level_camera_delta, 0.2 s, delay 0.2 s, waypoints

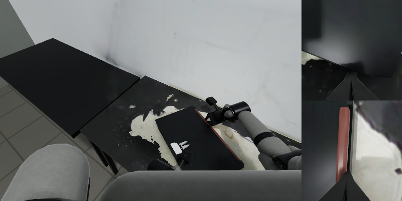R 305 688 487, -37 86 36, 88 20 44, 0. L 140 690 177, 50 86 10, 73 -36 -58, 0. Base. Camera 708, 0 73 68, 100 1 0

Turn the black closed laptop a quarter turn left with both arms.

R472504495498492503500 L503499493500505500500 B500500501
